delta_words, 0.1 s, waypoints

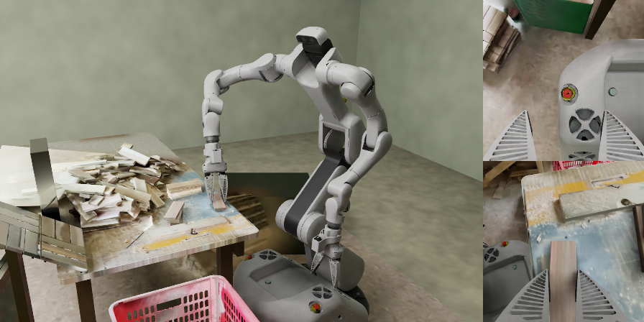R -101 828 1789, 9 91 -41, -98 0 -22, 45. L 350 1143 1673, -11 99 -8, -59 0 81, 119. Base. Camera 854, 0 34 94, 100 0 0

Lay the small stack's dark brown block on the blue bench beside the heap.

R right 2 down 1 cw 1 open 23 L near 1 tipnear 1 close 1 B500500499
